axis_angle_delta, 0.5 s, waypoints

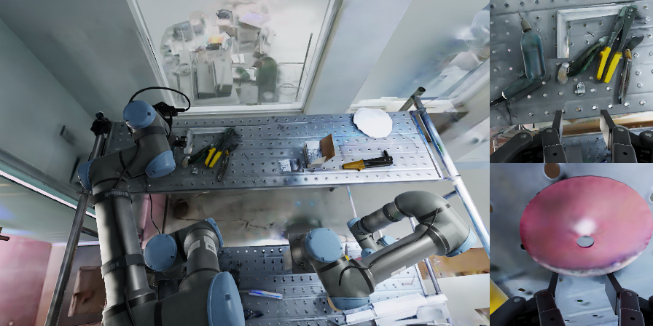R -90 -661 14, -45 22 -86, -43 -90 -1, 50. L 366 241 750, 28 -3 -96, -9 -100 0, 42. Camera -117 -4 1531, 46 -2 -89, -4 -100 0

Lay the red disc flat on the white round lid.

right position: 2.6 -1.4 0.1; rotation: -0.83 -0.54 0.15 0.2; gripper: 5.0
left position: 0.0 0.0 0.0; rotation: 0.27 -0.96 0.07 0.1
